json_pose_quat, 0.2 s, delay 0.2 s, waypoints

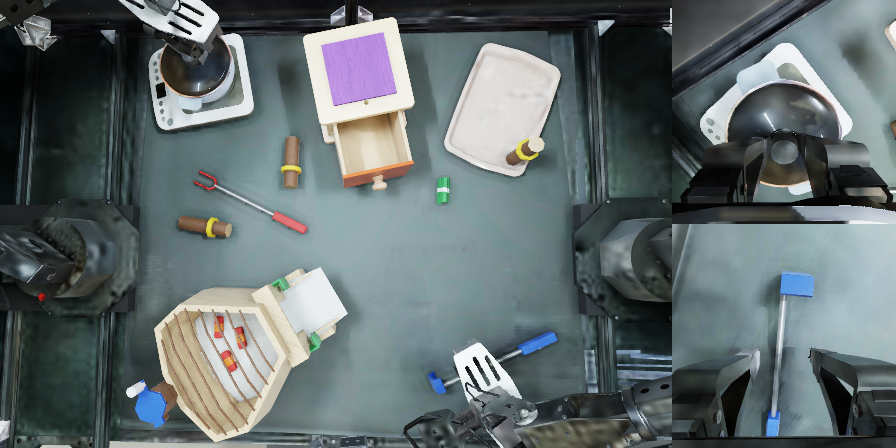R -187 -197 43, -1 3 -100, 89 46 0, 42. L 323 253 118, 0 -2 -100, -49 -87 1, 24. Camera -1 5 702, 9 3 -100, 0 -100 -3
{"right": {"position": [-0.187, -0.197, 0.043], "rotation": [0.013, -0.518, -0.855, -0.009], "gripper": 0.042}, "left": {"position": [0.323, 0.253, 0.118], "rotation": [0.008, 0.967, -0.256, 0.003], "gripper": 0.024}}

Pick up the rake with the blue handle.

{"right": {"position": [-0.181, -0.200, 0.024], "rotation": [0.007, -0.524, -0.851, -0.007]}, "left": {"position": [0.324, 0.256, 0.115], "rotation": [0.000, 0.967, -0.254, -0.001], "gripper": 0.000}}
